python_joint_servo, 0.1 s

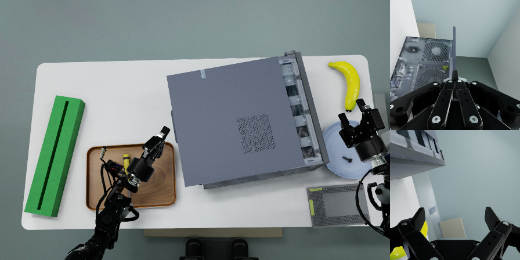R joints 37 -41 21 48 -1 26 29, 550 -370 198, 95 30 -10, 17 -24 95, 88. L joints -21 18 -40 -52 42 -16 -43, 492 173 154, 84 -53 9, -3 12 99, 0. Camera 211 45 1252, 25 3 -97, 0 -100 -3
right.servo_j([0.650, -0.723, 0.365, 0.832, -0.013, 0.448, 0.506])
right.gripper.move(0.088)
left.servo_j([-0.374, 0.309, -0.690, -0.909, 0.731, -0.279, -0.742])
left.gripper.move(0.000)

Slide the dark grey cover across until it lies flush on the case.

left.servo_j([-0.351, 0.290, -0.762, -0.898, 0.787, -0.309, -0.725])
